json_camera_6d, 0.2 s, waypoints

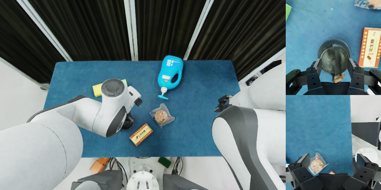R 271 101 542, 0 41 91, -8 91 -41, 85. L -89 105 754, 0 39 92, 71 65 -28, 47. Camera 849, 0 -38 -92
{"right": {"position": [0.271, 0.101, 0.542], "rotation": [0.996, 0.075, -0.038, -0.084, 0.910, -0.405], "gripper": 0.085}, "left": {"position": [-0.089, 0.105, 0.754], "rotation": [0.709, -0.650, 0.274, 0.705, 0.653, -0.277], "gripper": 0.047}}

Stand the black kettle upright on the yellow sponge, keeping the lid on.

{"right": {"position": [0.271, 0.101, 0.542], "rotation": [0.996, 0.075, -0.038, -0.084, 0.910, -0.405], "gripper": 0.085}, "left": {"position": [-0.089, 0.105, 0.754], "rotation": [0.709, -0.650, 0.274, 0.705, 0.653, -0.277], "gripper": 0.043}}
